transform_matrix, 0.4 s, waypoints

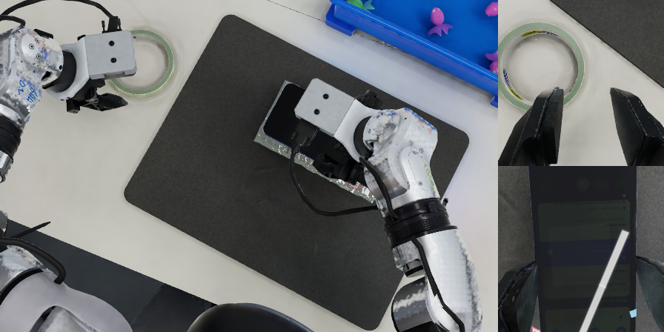R 335 29 50, 6 40 -91, 100 -2 5, 74. L 266 294 58, 28 -42 -86, -81 -58 2, 35. Camera 98 25 990, 16 8 -98, 46 -89 0
right matrix: 0.000 0.998 0.057 0.335 0.914 -0.023 0.405 0.029 0.406 0.052 -0.913 0.050; gripper: 0.074
left matrix: 0.512 -0.812 0.281 0.266 -0.694 -0.583 -0.422 0.294 0.507 0.021 -0.862 0.058; gripper: 0.035

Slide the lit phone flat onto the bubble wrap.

right matrix: -0.005 0.998 0.055 0.334 0.917 -0.017 0.399 0.028 0.400 0.052 -0.915 0.048; gripper: 0.033
left matrix: 0.515 -0.807 0.288 0.267 -0.694 -0.590 -0.412 0.298 0.503 0.013 -0.864 0.060; gripper: 0.036
